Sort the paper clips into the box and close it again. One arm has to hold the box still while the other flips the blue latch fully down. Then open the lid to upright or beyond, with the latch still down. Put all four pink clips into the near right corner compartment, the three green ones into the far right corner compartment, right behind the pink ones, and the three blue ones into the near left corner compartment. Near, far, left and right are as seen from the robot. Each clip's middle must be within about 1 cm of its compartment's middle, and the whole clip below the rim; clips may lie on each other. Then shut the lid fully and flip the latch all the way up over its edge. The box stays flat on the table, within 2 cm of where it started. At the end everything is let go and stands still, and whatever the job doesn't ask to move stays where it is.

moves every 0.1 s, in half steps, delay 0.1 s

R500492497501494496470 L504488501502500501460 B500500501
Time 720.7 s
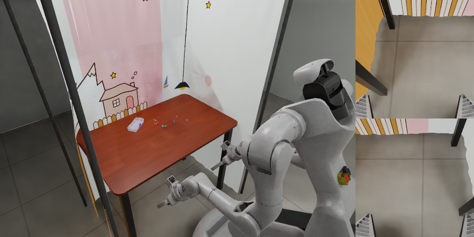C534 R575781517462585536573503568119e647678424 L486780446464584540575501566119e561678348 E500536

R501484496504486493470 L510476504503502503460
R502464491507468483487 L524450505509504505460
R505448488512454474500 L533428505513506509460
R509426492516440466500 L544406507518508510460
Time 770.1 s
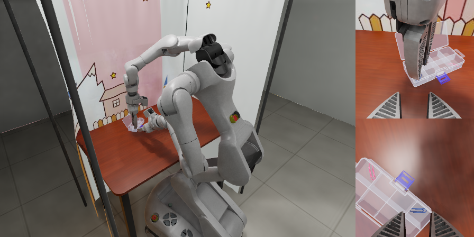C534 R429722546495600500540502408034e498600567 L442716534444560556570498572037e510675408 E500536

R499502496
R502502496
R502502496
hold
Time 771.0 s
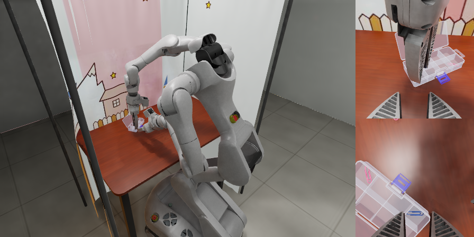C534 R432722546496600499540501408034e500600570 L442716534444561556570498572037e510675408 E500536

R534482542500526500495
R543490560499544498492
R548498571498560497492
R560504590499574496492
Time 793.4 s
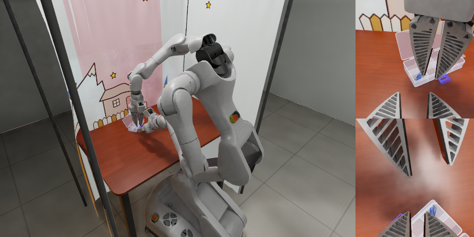C534 R434721552496600499420497440018e512603582 L442716534444560556570498572037e510675408 E500536

R551500555503410498500
R559500563503396498500
R560500557502400496500
R541498539501440494500
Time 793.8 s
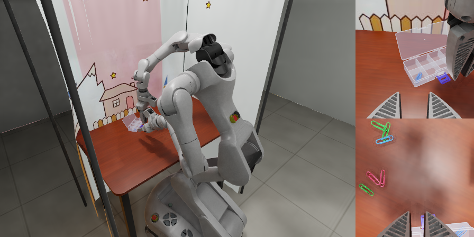C534 R446723562498600500479499402018e515600585 L442716534444560556570498572037e510675408 E500536

R535498531500448497500
R526496528502452499500
R539496529499446496500
R535498534499436498500
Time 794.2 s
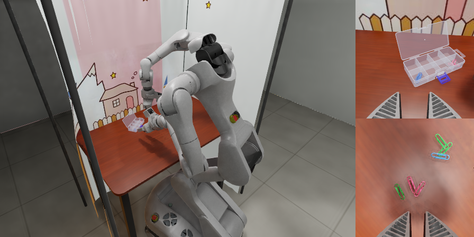C534 R453723568500600501517501401018e518598587 L442716534444560556570498572037e510675408 E500536

R530498523499458498500
R525500516500470497500
R523504520500464497500e509476506
R511512512500476500500
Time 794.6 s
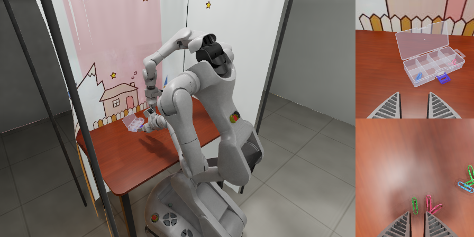C534 R460725573502600501546500411018e520596589 L442716534444560556570498572037e510675408 E500536

R498514501498490501500
R499510498
R502508499
R502504499
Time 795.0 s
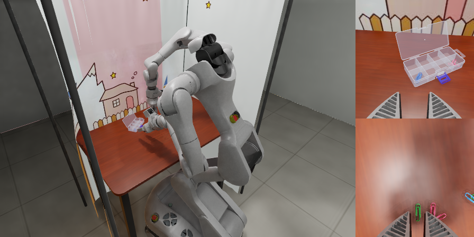C534 R460726574501600501550500413018e521595589 L442716534444560556570498572037e510675408 E500536

R502504499
hold
hold
hold
hold
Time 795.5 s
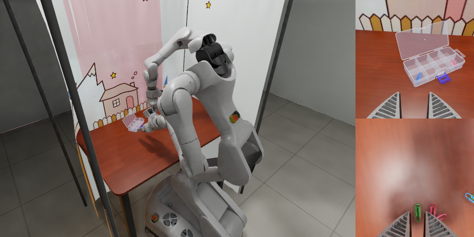C534 R460726573501600501550500413018e521596589 L442716534444560556570498572037e510675408 E500536

hold
R504508502500500500495
R508516504500502500495
R505516504
R503512500
R500508500
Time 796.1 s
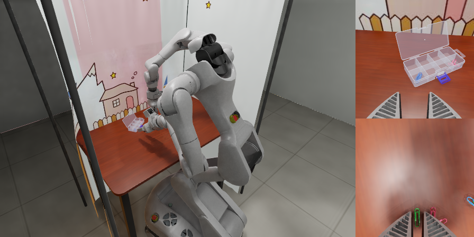C534 R461729574501600501549500413013e521597589 L442716534444560556570498572037e510675408 E500536

R498506501
R498504501
R501504502
R501502502500500500495
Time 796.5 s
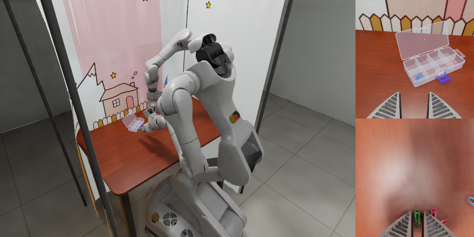C534 R461729574501600500549500413013e521597589 L442716534444560556570498572037e510675408 E500536

R500502500501500502495
R500502500501500502495
R500502500500500500495
R500500500500500500495
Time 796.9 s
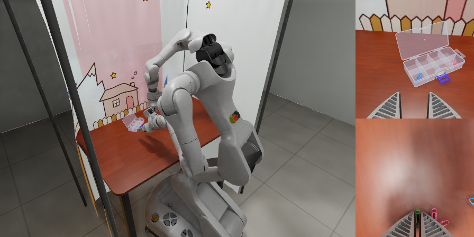C534 R461730574501600501549501413006e521597589 L442716534444560556570499572037e510675408 E500536

R500500500500500500495
R500488500500500500506
R500474500
R500464503
R497460502
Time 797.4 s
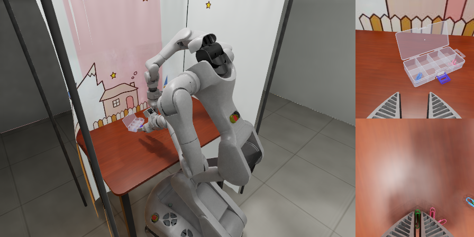C534 R462727574501600501549500413006e522596589 L442716534444560556570498572037e510675408 E500536

R496472501
R496486501
R499492498
R499494498
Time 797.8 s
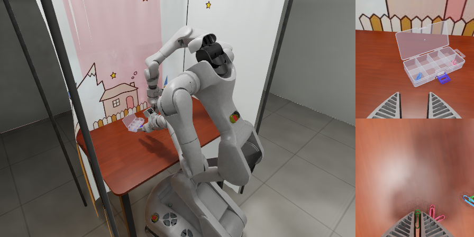C534 R461724574501600501549500413006e522594590 L442716534444560556570498572037e510675408 E500536

R497494500
R496494501
R497496500
hold
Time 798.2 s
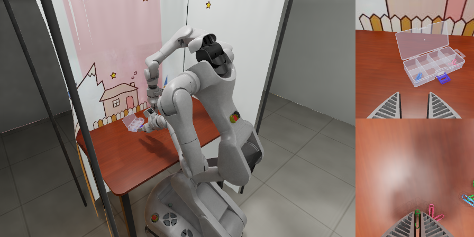C534 R461723574501600501549500413006e522593590 L442716534444560556570498572037e510675408 E500536

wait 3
R488496501
R478492501501498504500
R452486499503496510500
R427484499504494515500
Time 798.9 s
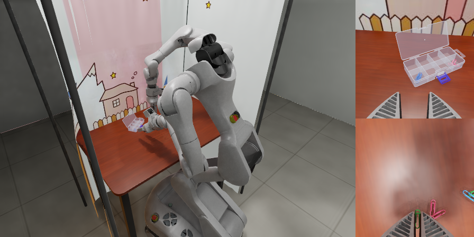C534 R457722573498600501550502413006e521593589 L442716534444560556570498572037e510675408 E500536

R400490500507492520500
R387498499508490524500
R406510490507492520500
R427514489505494514500
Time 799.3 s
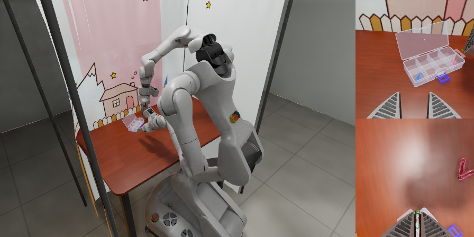C534 R437719574483598507553515416006e517594586 L442716534444560556570498572037e510675408 E500536

R453520487502496506500
R470524487
R486518488
R496512491
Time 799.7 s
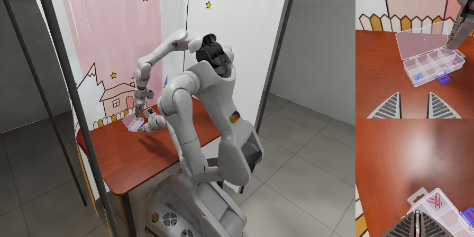C534 R430722573480598508553517417006e513597584 L442716534444560556570498572037e510675408 E500536

R499506496498498501514
R499506496498498501507
R502504499
R502504499
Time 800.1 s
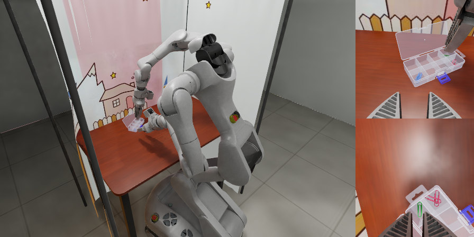C534 R430722572480598507554517417014e513598584 L442716534444560556570498572037e510675408 E500536

hold
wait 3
R511496504
R519490508
R543486508500498497500
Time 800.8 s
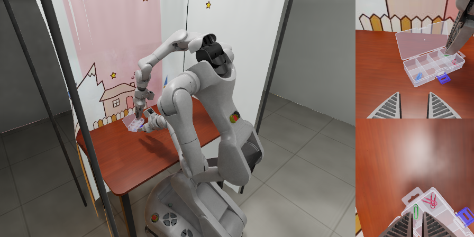C534 R432722572480598506554516418013e515597585 L442716534444560556570498572037e510675408 E500536

R563484501501496494500
R589492489500494490500
R606498478498492487500
R616502471496492485500
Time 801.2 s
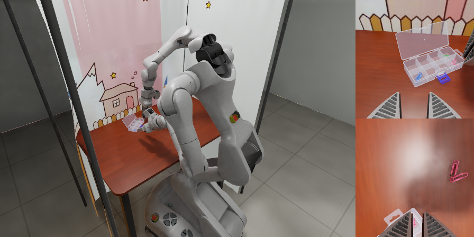C534 R450722568486599504559512420013e522593589 L442716534444560556570498572037e510675408 E500536

R616500471499490486500
R613500471499490486500
R610500470496490485500
R589504479496492488500
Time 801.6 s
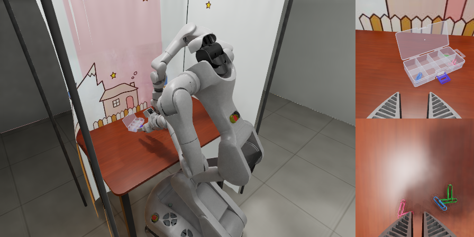C534 R474723561497600501566503425013e529590592 L442716534444560556570498572037e510675408 E500536

R566504485498494491500
R536512495e503492500
R515518504e494500499
R498510501
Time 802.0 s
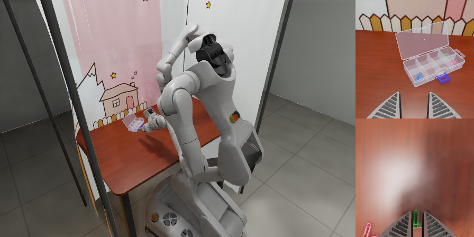C534 R483726559501600501568500427013e532589594 L442716534444560556570498572037e510675408 E500536

hold
hold
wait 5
R500508500500508500507
R501516502500514500507
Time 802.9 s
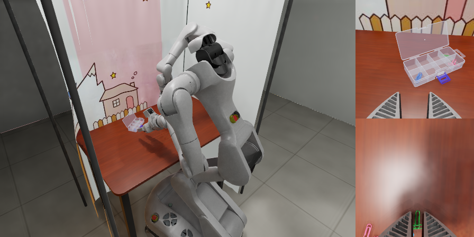C534 R483727560501600501566500425015e531590593 L442716534444560556570498572037e510675408 E500536

R500514500500508500505
R496510498
R495506496
R493502498
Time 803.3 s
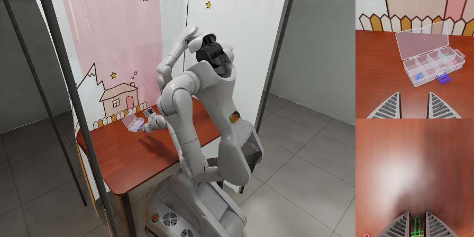C534 R483729560501600501564500423019e531592594 L442716534444560556570498572037e510675408 E500536

R493502498
R495504496
R495504496498500501495
R496504498498500501495
R494500499500500500492
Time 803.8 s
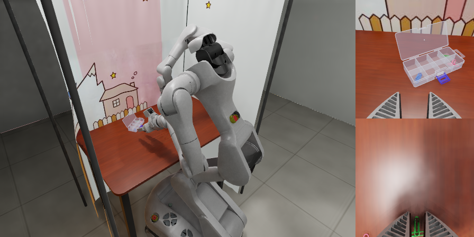C534 R483729560501600501563500423014e531592593 L442716534444560556570499572037e510675408 E500536

R496498501500500500494
R496498501500500500494
R497498500500500500495
R504496505500500500495
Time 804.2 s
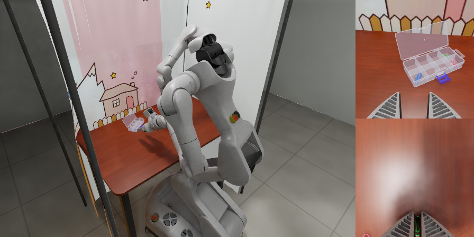C534 R483730560501600501563500422006e531591594 L442716534444560556570499572037e510675408 E500536

R509492508500500500495
R512478513501498502495
R509464516501498502495
R502464513500500500506
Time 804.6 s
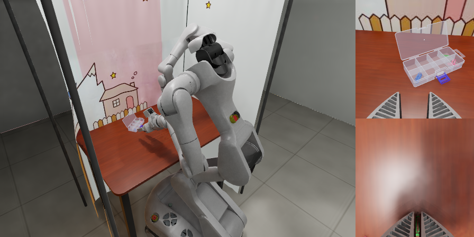C534 R486726561501600500563500423006e534590594 L442716534444560556570499572037e510675408 E500536

R498470511
R499482508
R499492506
R500496503
